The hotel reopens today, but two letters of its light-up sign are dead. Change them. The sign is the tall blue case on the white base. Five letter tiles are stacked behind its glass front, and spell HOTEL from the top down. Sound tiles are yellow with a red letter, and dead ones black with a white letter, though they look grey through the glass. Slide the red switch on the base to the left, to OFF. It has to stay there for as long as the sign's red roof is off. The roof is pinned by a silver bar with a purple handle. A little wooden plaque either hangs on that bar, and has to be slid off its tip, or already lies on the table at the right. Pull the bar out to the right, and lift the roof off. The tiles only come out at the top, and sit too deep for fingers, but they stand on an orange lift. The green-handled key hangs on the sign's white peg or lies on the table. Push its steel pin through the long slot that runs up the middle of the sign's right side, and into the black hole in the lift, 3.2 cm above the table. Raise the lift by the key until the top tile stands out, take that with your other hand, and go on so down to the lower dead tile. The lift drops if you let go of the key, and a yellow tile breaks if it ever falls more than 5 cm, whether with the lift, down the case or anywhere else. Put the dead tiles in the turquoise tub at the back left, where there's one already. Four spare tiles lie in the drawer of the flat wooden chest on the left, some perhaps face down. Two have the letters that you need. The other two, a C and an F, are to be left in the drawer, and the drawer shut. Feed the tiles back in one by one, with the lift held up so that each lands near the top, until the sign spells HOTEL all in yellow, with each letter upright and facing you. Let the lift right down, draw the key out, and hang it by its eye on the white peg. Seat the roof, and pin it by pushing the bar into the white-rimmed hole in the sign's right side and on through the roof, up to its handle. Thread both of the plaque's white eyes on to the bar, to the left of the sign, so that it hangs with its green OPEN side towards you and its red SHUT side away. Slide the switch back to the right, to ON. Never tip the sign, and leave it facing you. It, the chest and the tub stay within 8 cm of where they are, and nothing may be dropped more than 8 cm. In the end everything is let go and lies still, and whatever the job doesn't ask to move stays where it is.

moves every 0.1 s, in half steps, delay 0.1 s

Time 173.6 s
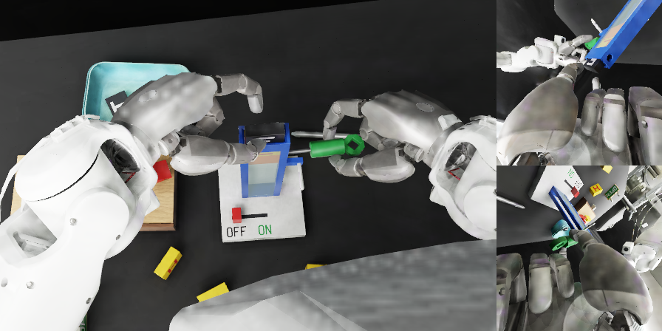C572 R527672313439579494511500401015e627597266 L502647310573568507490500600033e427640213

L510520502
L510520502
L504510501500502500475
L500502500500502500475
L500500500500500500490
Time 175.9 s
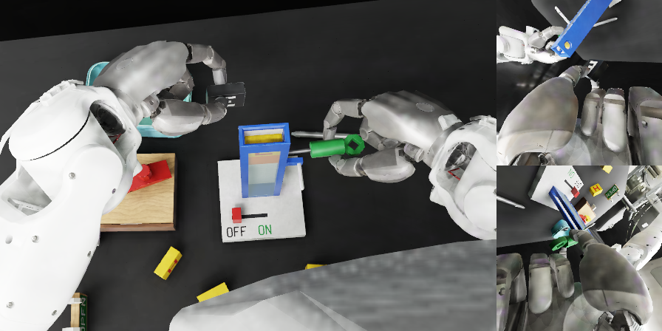C572 R527672313439579494510500401015e627597266 L488658328562577516474501597013e430639222

L402592573494478523500e512492535
L402590560492480523500e512490535
L402586548492482523500e513490533
L408578537492484523500e513490531
L417568524492488521500e512490526
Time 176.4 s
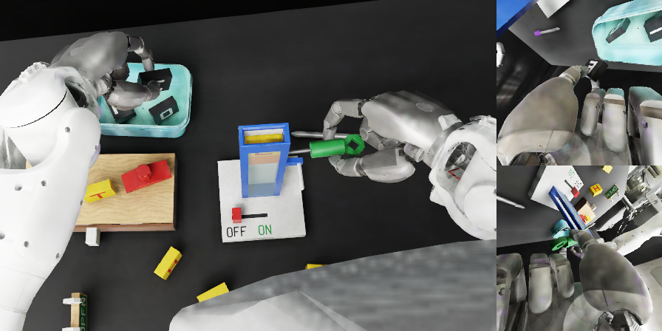C572 R527672313439579494510500401015e627597266 L461682343540590519456501590013e433637229

L431554515493490517500e508492522
L450538510494492511500e507492517
L473520505497496508500e504496511
L491506503e501498504
hold
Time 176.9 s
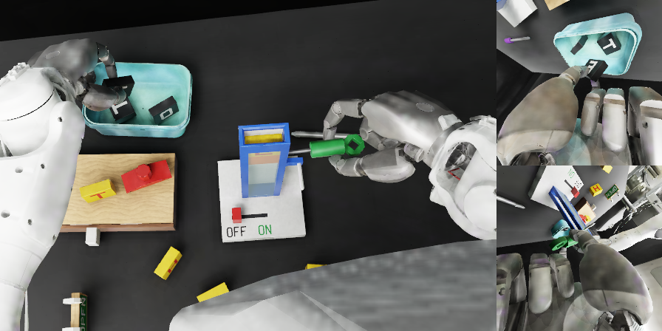C572 R527672313439579494510500401015e627597266 L450691345529594516452500587013e435635234

hold
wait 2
L500512500
L502524500
L504528501500502500500
L504526503
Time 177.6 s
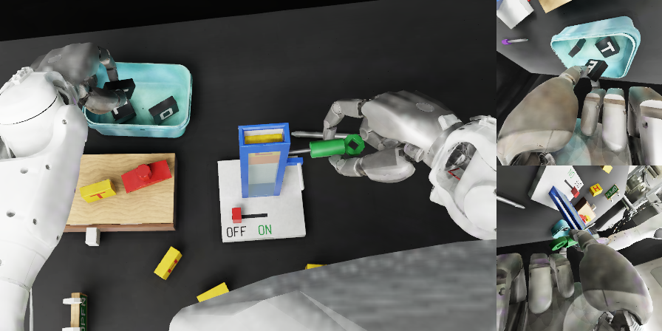C572 R527672313439579494510500401015e627597266 L450695345530594516452500588013e436636234

L502526502
L502526500
L502526500
L502518500
L502510500
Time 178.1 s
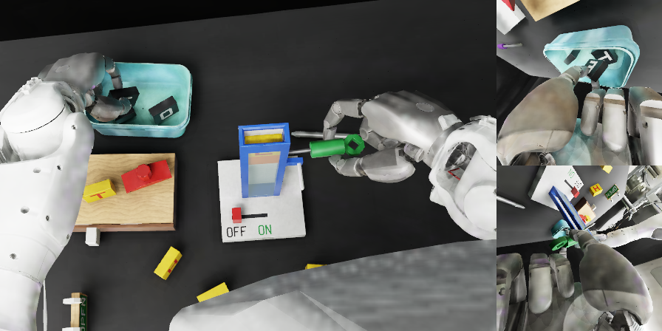C572 R527672313439579494510500401015e627597266 L450702346530594516452500588013e439636236

L502508500
L502504500500502500522
L502502500500502500522
L500500500500500500512
hold
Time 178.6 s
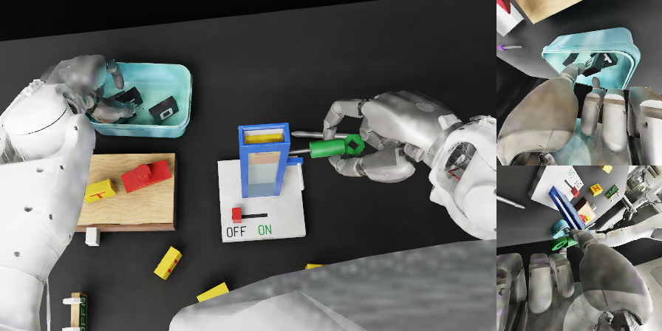C572 R527672313439579494510500401015e627597266 L450703346530594516452500588029e439636237

hold
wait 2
L500476500
L500450500
L498442500
L498444500
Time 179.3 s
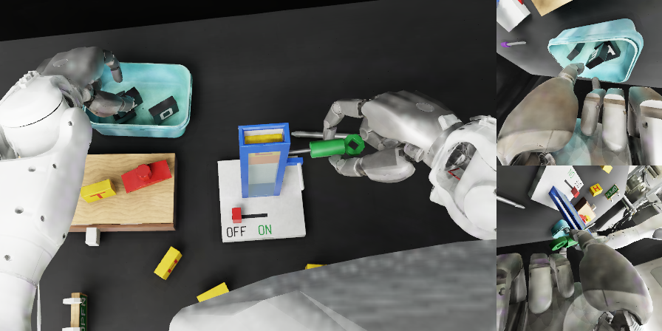C572 R527672313439579494510500401015e627597266 L450694346530594516452500588030e437635235

L498468500
L498492500
hold
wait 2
L500498498e494500497
L499494494508502501500e484498485
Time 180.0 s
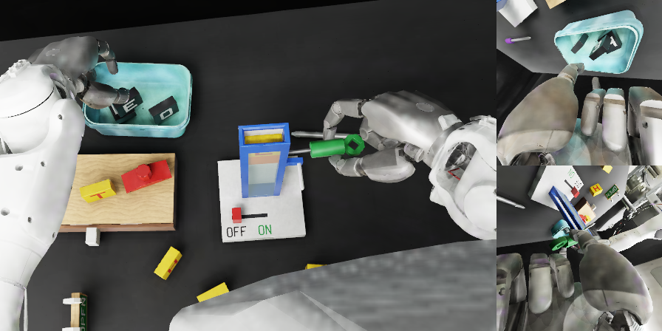C572 R527672313439579494510500401015e627597266 L450690345530594516452500588030e433635232

L500490486518506503500e469498468
L509490469522508504500e455494454
L523492449524510502500e445488442
L535500425523512498500e440482433
L548508399518512491500e437472426
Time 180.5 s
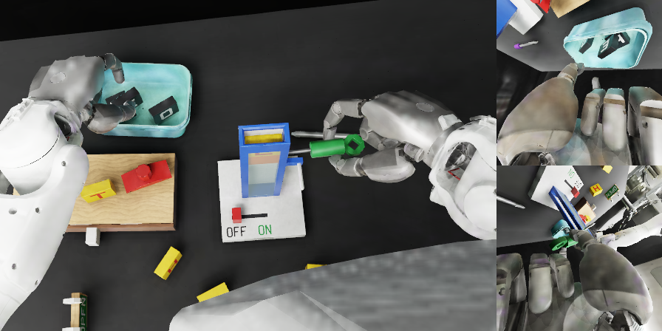C572 R527672313439579494510500401015e627597266 L458688332533588534461480590030e421631219

L556514374511510482500e440464425
L555516353504506476500e444456425
L551514342496502475500e449448428
L543508343493496472500e456446436
L533502355488492474500e465446445
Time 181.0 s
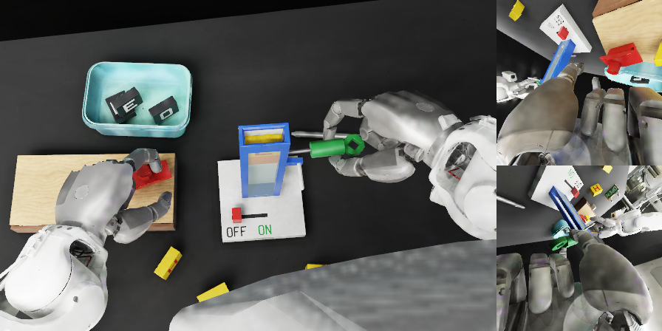C572 R527672313439579494510500401015e627597266 L472690298552578534460487591030e409622203

L521498378486490477500e473452457
L512496409489490484500e481462468
L503496446493492491500e489476482
L499498480497496495500e495490493
L499500496
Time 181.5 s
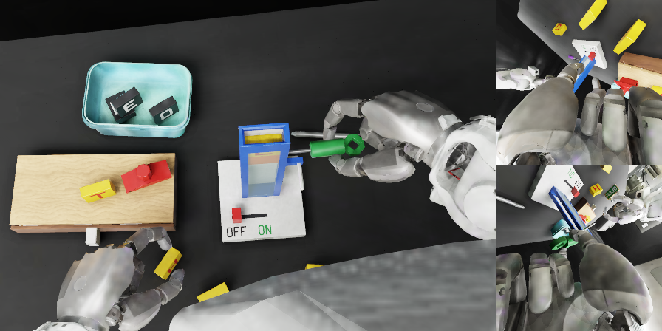C572 R527672313439579494510500401015e627597266 L475689278559574532453500588030e405614195

hold
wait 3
L518532481503500496500e510524500
L549588437506500489500e532566493
L562594419506500487500e539572486
L538546454501500492500e522538492
